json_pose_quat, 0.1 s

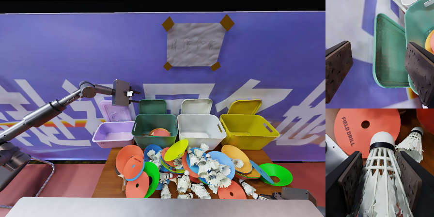R 237 -485 107, 38 38 -84, 71 -70 0, 33. L 711 174 402, 51 -67 -53, -72 -1 -69, 52. Base. Camera 78 0 793, 79 1 -61, 1 -100 -1
{"right": {"position": [0.237, -0.485, 0.107], "rotation": [0.107, -0.886, -0.369, -0.260], "gripper": 0.033}, "left": {"position": [0.711, 0.174, 0.402], "rotation": [0.009, -0.518, 0.705, -0.485], "gripper": 0.052}, "base": [0.000, 0.000, 0.000]}

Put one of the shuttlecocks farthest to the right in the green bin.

{"right": {"position": [0.238, -0.480, 0.135], "rotation": [0.101, -0.891, -0.344, -0.280], "gripper": 0.028}}
